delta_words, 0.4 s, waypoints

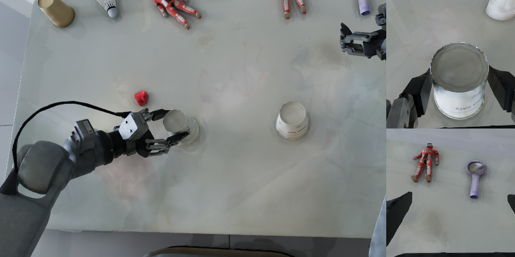R 163 682 393, -15 58 80, 98 -2 21, 100. L -231 769 239, 66 63 40, 52 0 -85, 57. Camera 851, -24 93 27, 97 25 0

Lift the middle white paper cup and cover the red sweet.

L left 4 up 11 away 4 tipaway 0 close 3
